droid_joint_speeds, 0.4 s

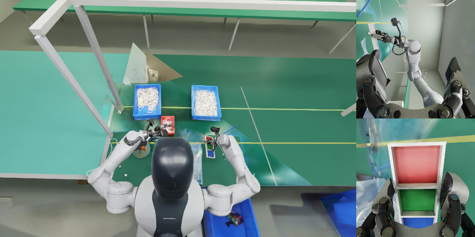R joints -51 -34 58 -90 -10 19 66, 479 -309 146, 34 32 -89, 0 -94 -34, 78. L joints 51 -46 -53 -101 -53 7 -35, 469 42 389, 35 -94 0, 0 0 100, 97. Camera -108 -20 1408, 55 -1 -84, 2 -100 2

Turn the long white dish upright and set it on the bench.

[-0.05, 0.09, -0.14, 0.02, -0.26, -0.01, -0.09, 0.69, 0.00, 0.00, 0.00, 0.00, 0.00, 0.00, 0.00, 0.20]
